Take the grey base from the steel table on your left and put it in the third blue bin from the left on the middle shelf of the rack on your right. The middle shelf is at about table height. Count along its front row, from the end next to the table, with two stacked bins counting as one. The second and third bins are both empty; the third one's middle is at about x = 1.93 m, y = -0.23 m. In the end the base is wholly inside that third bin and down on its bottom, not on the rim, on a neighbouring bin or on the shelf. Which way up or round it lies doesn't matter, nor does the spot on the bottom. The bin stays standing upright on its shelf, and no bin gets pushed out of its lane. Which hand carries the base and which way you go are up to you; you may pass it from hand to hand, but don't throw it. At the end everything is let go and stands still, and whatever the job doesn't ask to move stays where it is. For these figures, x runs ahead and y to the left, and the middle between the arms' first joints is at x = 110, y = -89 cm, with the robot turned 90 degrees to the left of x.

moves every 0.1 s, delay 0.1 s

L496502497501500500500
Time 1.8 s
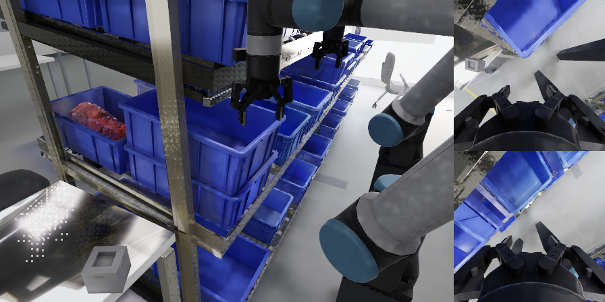C530 R599570539500600502595500532085 L521572412502600500595499530085

L492504494502501500500
L482511486505502501500
L474516480507503501500
L461524471511504502492
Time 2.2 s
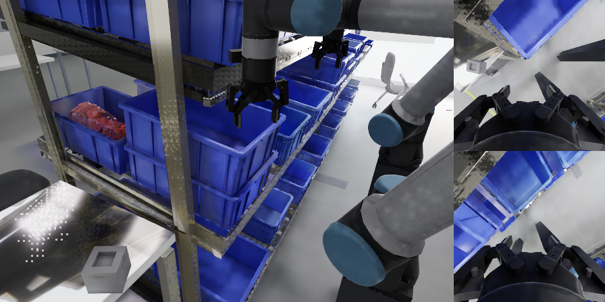C530 R599570539500600502595500532085 L516574409501600504596498528085

L454528466513504502492
L447534463514505502488
L445536463514505502495
L444539466513505502490
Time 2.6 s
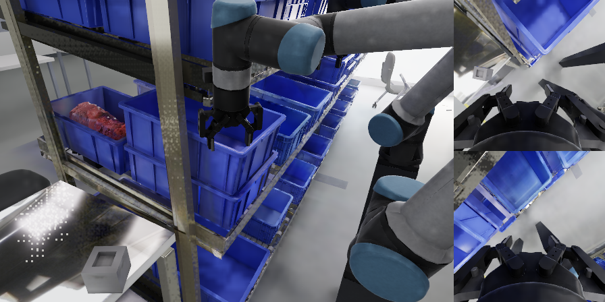C530 R599570539500600502595500532085 L499583398498598520597497523074

L444539467513505502495
L444541470513505501490
L443540471513505502495
L442542474513504502491
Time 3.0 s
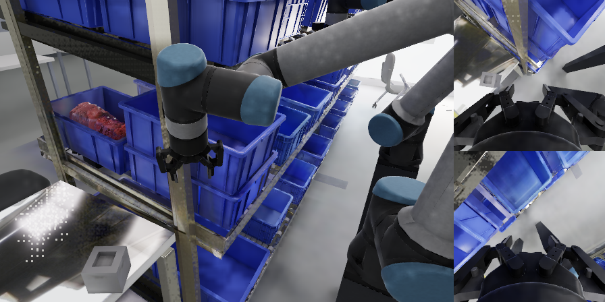C530 R599570539500600502595500532085 L478597387498593537599497516064

L442542476512504502500
L441543479512504501493
L442543481511504502500
L441545483510504502493
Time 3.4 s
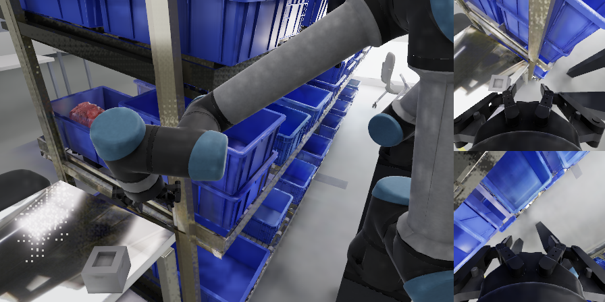C530 R599570539500600502595500532085 L456612379498586551599497510055

L442546485510504502500
L442547488510503501492
L443547489510503501500
L444547491508503501493
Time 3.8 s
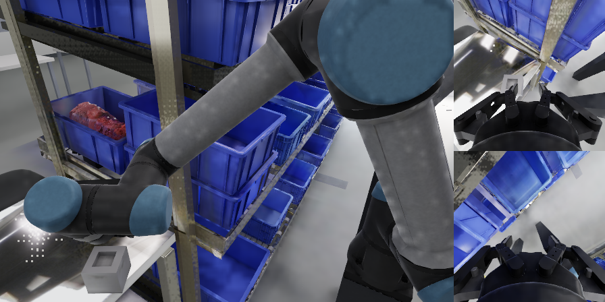C530 R599570539500600502595500532085 L435628374498579561600499505047

L445547492508503501500
L454540494507502501495
L462534495506502500500
L477523496503501500500
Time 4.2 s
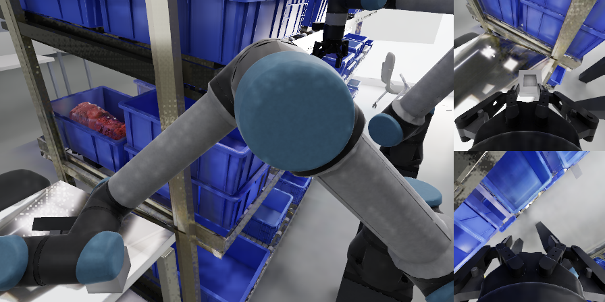C530 R599570539500600502595500532085 L415643372499573569600500501041

L484517497502501500500
L495509498
L498505499
L502503499
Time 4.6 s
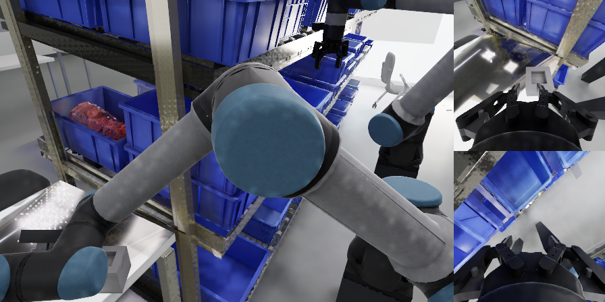C530 R599570539500600502595500532085 L410647372499571570600501500040

L502502499
L502502499
L502502499
L501502499
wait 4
L500502506
L500504511
L499508523500499500500
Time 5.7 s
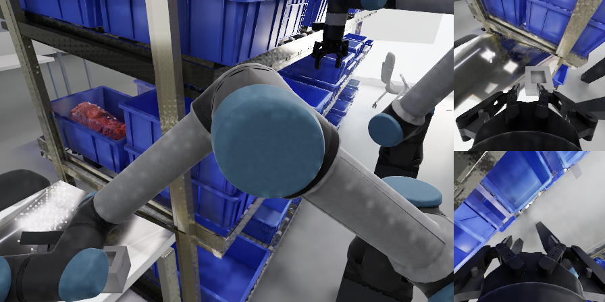C530 R599570539500600502595500532085 L410648372500571570600500500040

L499511531500498500500
L499513531
L500513523
L500514515
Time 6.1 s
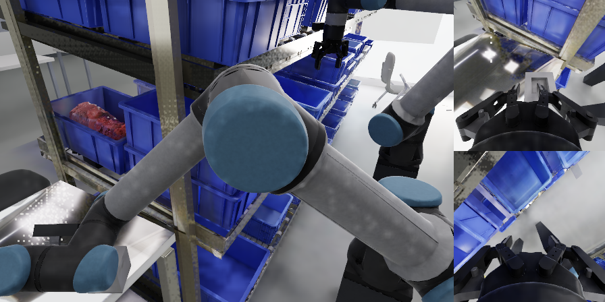C530 R599570539500600502595500532085 L410652381498571570600500502040

L500515512
L500514508500500499492
L500513506500500499492
L500508504500500500485
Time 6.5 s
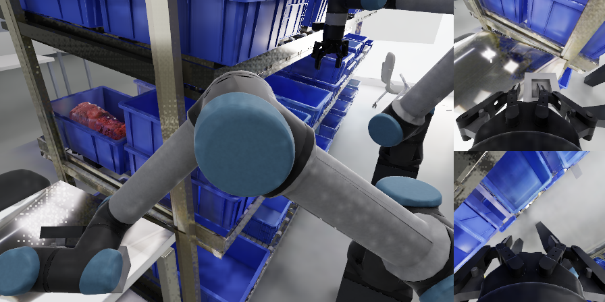C530 R599570539500600502595500532085 L410657384498571570600500503036

L499503504500500501491
L499500503500500501469
L499500503500500500476
L500500503500500500476
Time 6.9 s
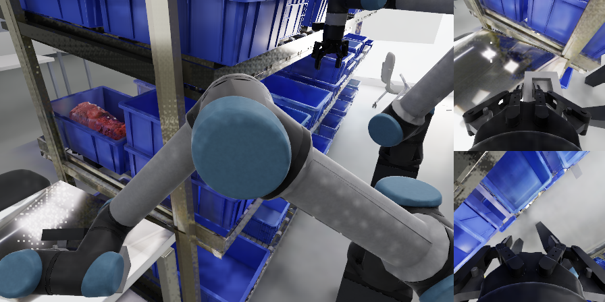C530 R599570539500600502595500532085 L410659384498571570600500503021

L500500502500500500481
L500500502500500500481
L500500501500500500481
hold
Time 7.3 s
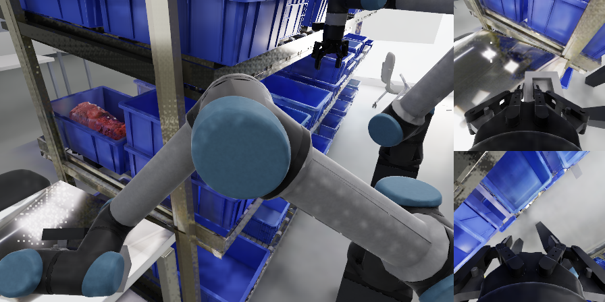C530 R599570539500600502595500532085 L410658385498571571600500503020

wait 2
L500495499
L500489498
L504475493
L508463489
L520456484500502501490
L529457482499503501490
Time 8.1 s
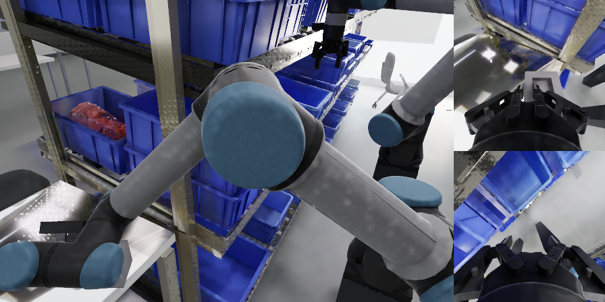C530 R599570539500600502595500532085 L412651383499571571600499503019

L545459479499504501490
L553460477499505501490
R500500499500499501500 L561460475499506501490
R499500497500497501500 L562460474499506501490
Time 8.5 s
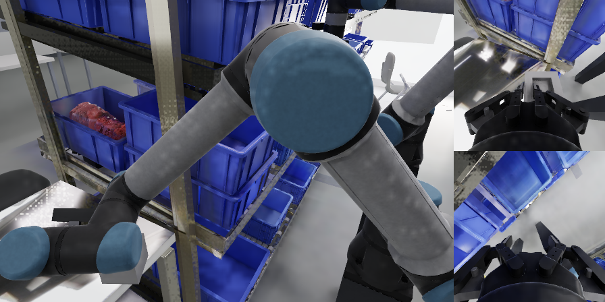C530 R599570539500600502595500532085 L429637376503572570600499497020

R499501494500493503500 L564460475499505501490
R498501491501490504500 L564460476499506502490
R498501486501485507495 L565460481498506502490
R497501484502482508495 L566460486498507502490
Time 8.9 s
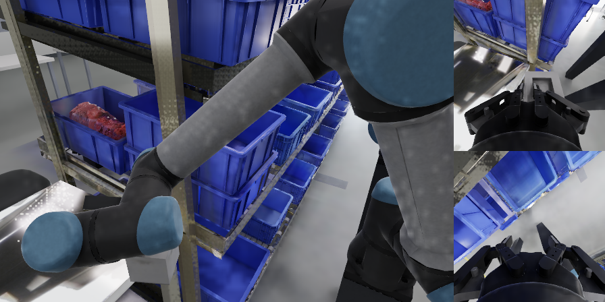C530 R599571536496600502592503540085 L452624368508573568599500489020

R496502480502478510492 L567460496498507501490
R495502478502476510500 L567461503499507501490
R495502476502474511493 L566463515499507501490
R496501476502474511500 L565465524499507501490
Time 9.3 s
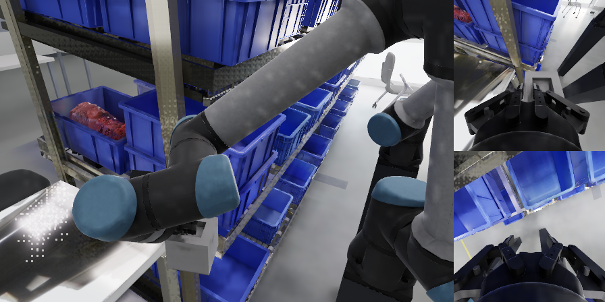C530 R597571529483599501576512563077 L476611366513574566598500480020

R496502476502474511493 L561468535498508501490
R496502476502475511500 L558470541498508501490
R496502476501474511493 L553474550498508501490
R496502476501474511500 L550476554499507501490
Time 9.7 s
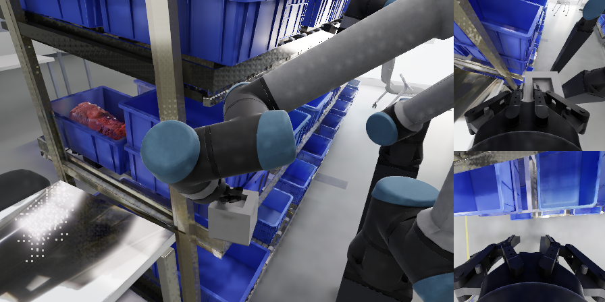C530 R596572520470595496550519584070 L498600379519575563596500471020

R496502476502474511493 L547479558499507501490
R496502476502475511500 L545479559499506501490
R496502476502475511493 L544481561499507501490
R496502476501474511500 L544482561499506501490
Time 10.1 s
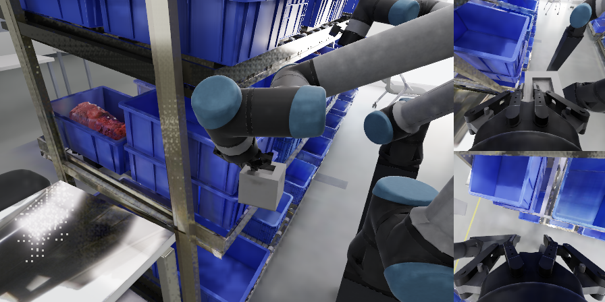C530 R594573511460591486518522596062 L515592400524577560593500463020

R496502475502474512493 L543485562499507501490
R497502475502474512500 L543487563499506501490
R497502475502475511493 L542489564499506501490
R497502476502474511500 L542491564499506501490
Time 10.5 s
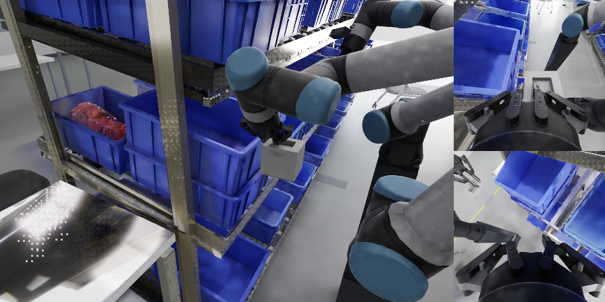C530 R593574502454585474483520596055 L531588422528578556589500455020

R496502475502474511493 L540493564499506501490
R496502475502474511500 L540495565499506501490
R496503475501475511493 L539497566499505501490
R497503476501474511500 L538498567499505501490
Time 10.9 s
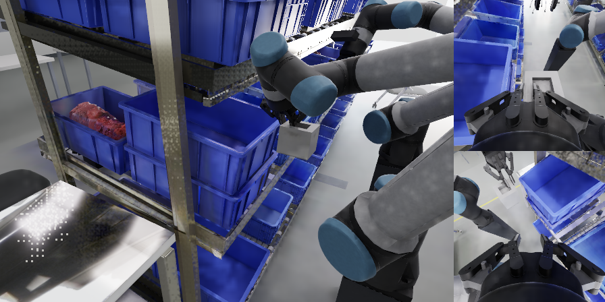C530 R591575493453580461451513586048 L546585446532579553586500448020

R497503477501476510494 L536498566500505500490
R498502479501478509500 L536498564500505500490
R498501483501483507500 L531498555500504500490
R498501486501486506500 L526498546499503501490
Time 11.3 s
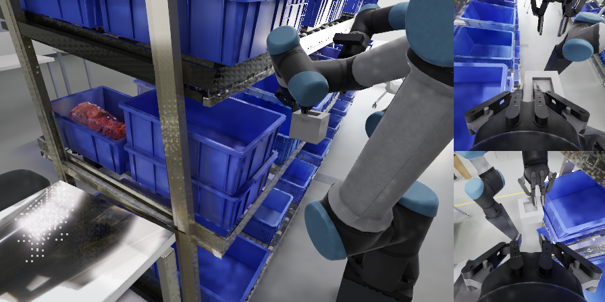C530 R590576486457575450427504569042 L560586469535580550582500443020

R498501491501491504500 L516497531
R499500494500494503500 L511497521500502500490
R500500498500497501500 L504497510
L502497505
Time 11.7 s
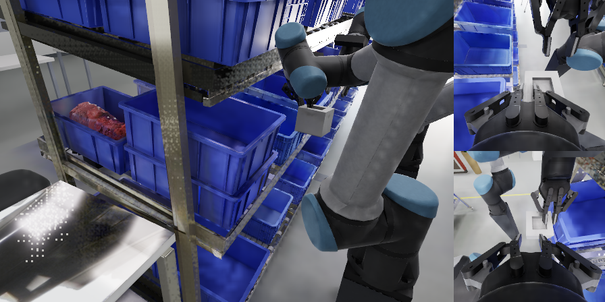C530 R590576482459573446420500560042 L566586479536580548581499441020

L500497501
L500497501
L499497501
L499497501
L500498501
hold
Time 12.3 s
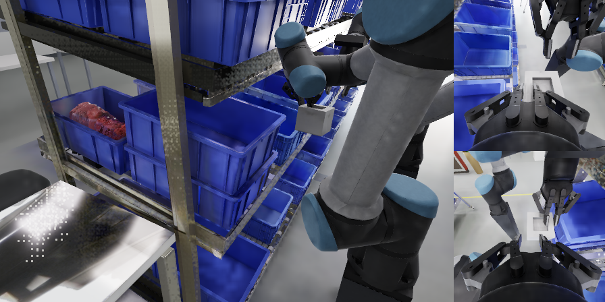C530 R590576482460573445420500559042 L566586480536580548580499440020

hold
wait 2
R496501495
R493502490
R486506480499500500500
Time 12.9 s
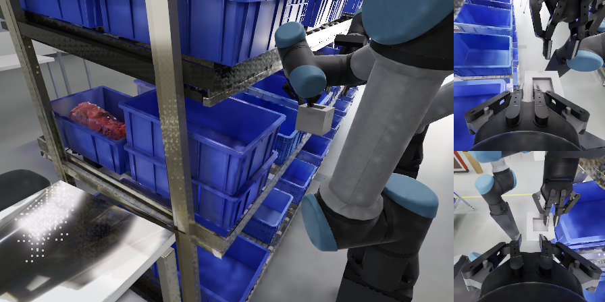C530 R589576481460573445419500559042 L566585480536580548580499440020

R482508473498501499500
R483511474497501499500
R488511480
R493514488
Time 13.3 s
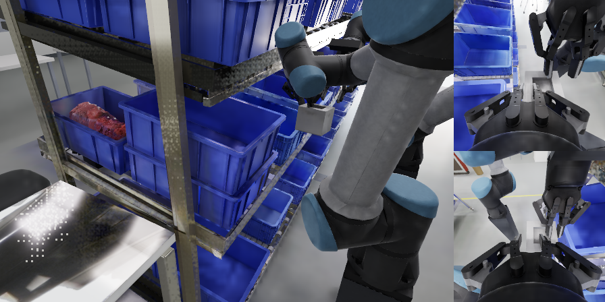C530 R583578473459572444419500559042 L566585480536580548580499440020

R494515490
R496515493499501499490
R498514495499501499490
R500509497499501499484
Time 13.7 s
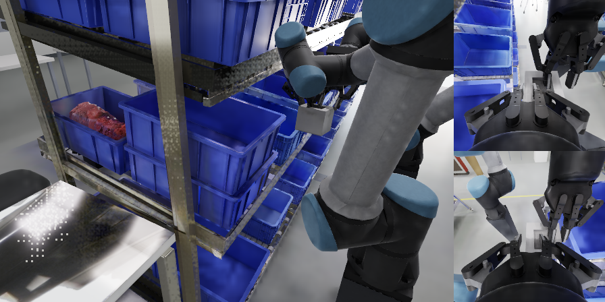C530 R581583470459572444419501559037 L566585480536580548580499440020

R500505498500500499493
R500501499500500499490
R500501500500501499495
R501501500499501499492
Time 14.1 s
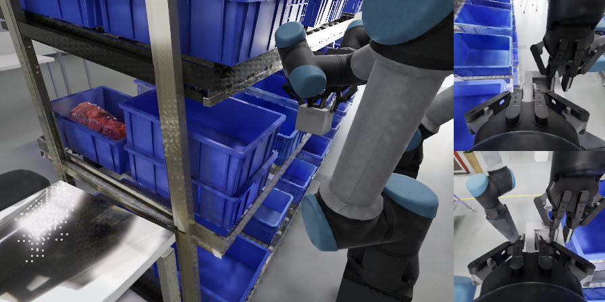C530 R581585470460572444419501559024 L566585480536580548580499440020

hold
R500501500500500500478
R500501500500500500480
R500501500500500500480
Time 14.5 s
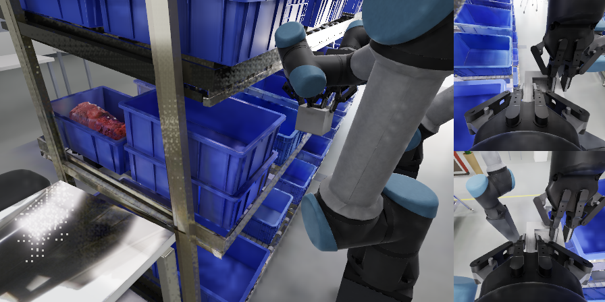C530 R581585470460572444420501559020 L566585480536580548580500440020

R501500500500500499480
hold
hold
hold
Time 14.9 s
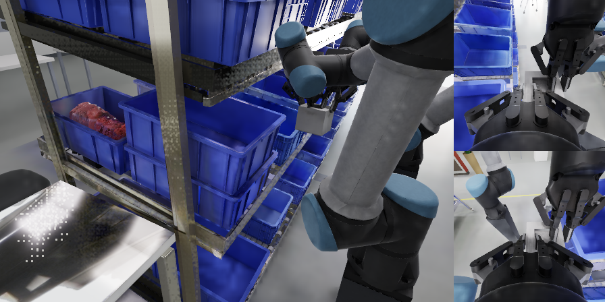C530 R581585470460573444420502559020 L566585480536580548580499440020

hold
L499500500500500500517
L499500500500500500517
L499500500500500500517
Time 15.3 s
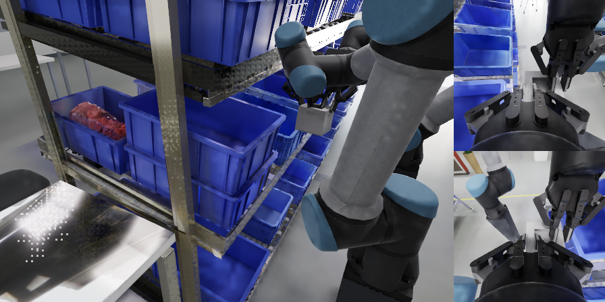C530 R581585470460573444420502559020 L566585480536580548580499440024

L500501500500500500508
L499495498
L498490497
L495479491
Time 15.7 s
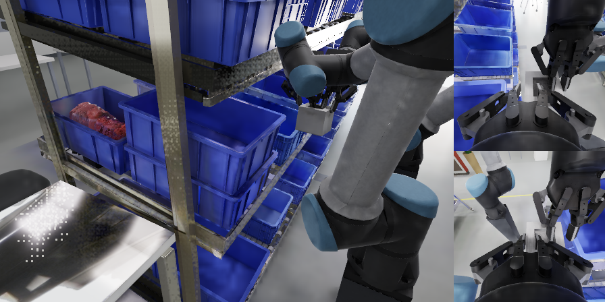C530 R581585470460573444420502559020 L566584480536580548580500440036

L492473486
R502500504 L486470472
R504500509500501500490 L482473461
R511499522502502500490 L475476447500500500522
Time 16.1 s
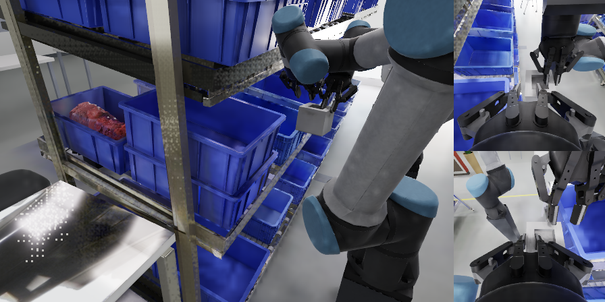C530 R581585470461573444420502560020 L562575473536580548580500440036

R515497532503503499490 L472477441500500500522
R523495548504503499490 L473481444500500500540
R527495556505503498490 L477485453500500500527
R532495565506504499490 L485491469500500500527
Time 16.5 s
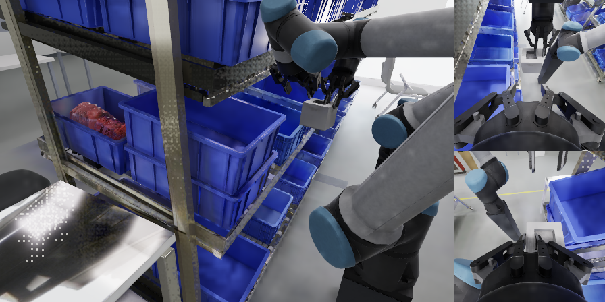C530 R588585482460575447422503563020 L552567454536580548580500441063

R532496567506506499490 L490494479500500500517
R531498569505508500490 L497498491500500500506
R530501570505510500490 L499499496
R528504571505512502490
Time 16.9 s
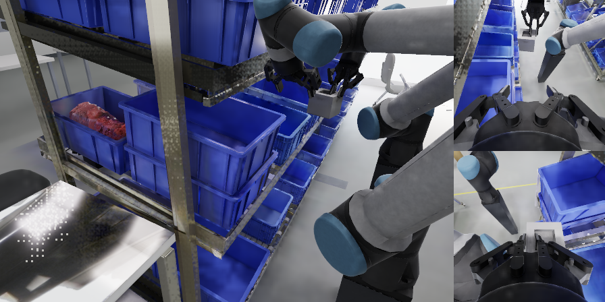C530 R600584506458579455428501569020 L549565447535580548581500441085

R526506571505514503490
R524508571504517505490
R523510572503519505490
R521513572502521507490
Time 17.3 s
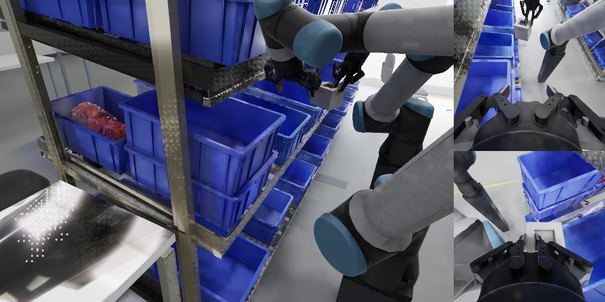C530 R609586532448579468442495581020 L549565447535580548581500441085

R519515572502522508490
R519517572502523509490
R521516572502522509490
R523516571502521509490
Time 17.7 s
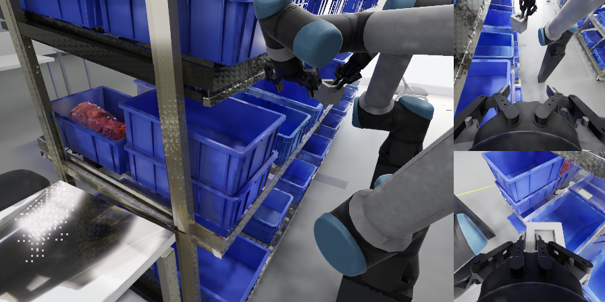C530 R617592557434574486468488594020 L549565447535580548581500441085

R524515570501520509490
R525515570501519510490
R527514570500517510490
R529513570501516510490
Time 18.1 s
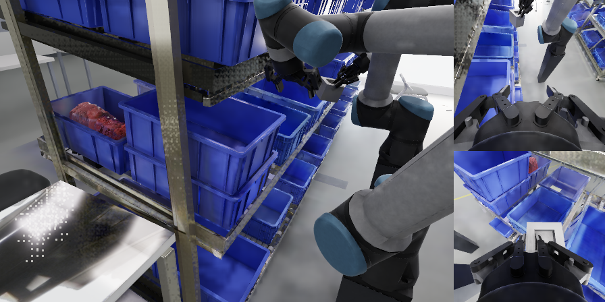C530 R626597582424565505493485599020 L549565447535580548581500441085

R531512569501515510490
R532511568501514511490
R533511568501513511490
R533511567501512510490
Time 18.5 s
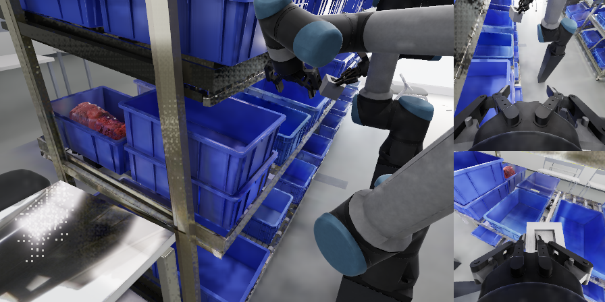C530 R636602607419555519513485598020 L549565447535580548581500441085

R532511565501512510490
R527508555501510508490
R523506546500509507490
R516503530500506504490
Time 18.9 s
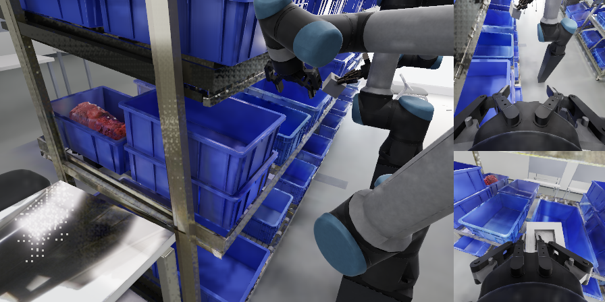C530 R647606628416545531528487595020 L549565447535580548581500441085

R512503521500504503490
R506500509
R504499505
R502498502
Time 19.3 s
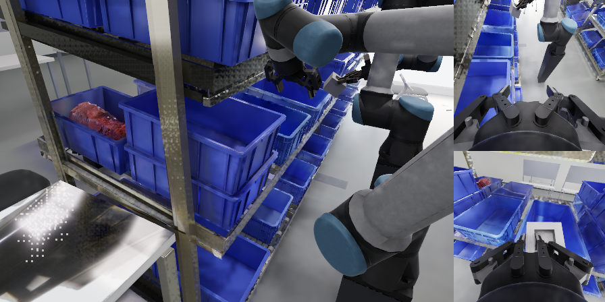C530 R650607635416542534532488594020 L549565447535580548581500441085

R502498502
R502498502
R502499501
hold
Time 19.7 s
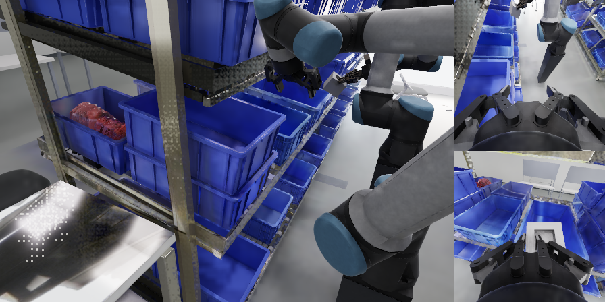C530 R650607635416542534532488594020 L549565447535580548581500441085

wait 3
R496500504
R492501508
R481502520
R473504528
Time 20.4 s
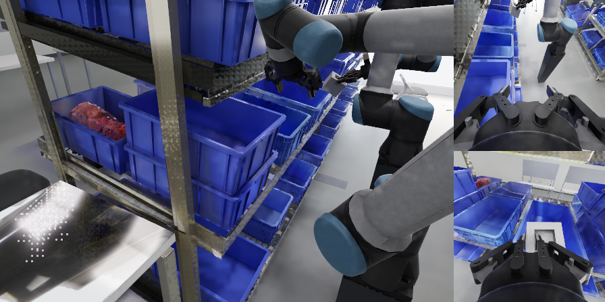C530 R649607637416542535533487594020 L549565447535580548581500441085

R459506541
R452507547
R446514552498500499490
R445520552497500497490
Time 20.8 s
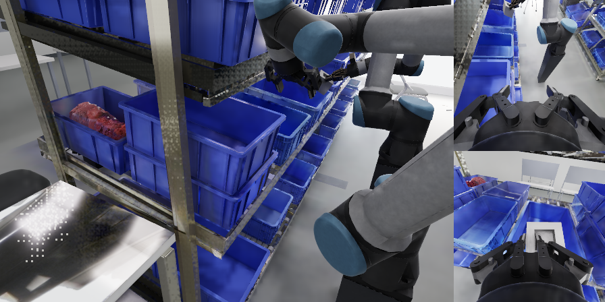C530 R635609652416542535533487594020 L549565447535580548581500441085

R446532549495500493490
R447539545493500490490
R451549539491500486490
R453554536490500484490
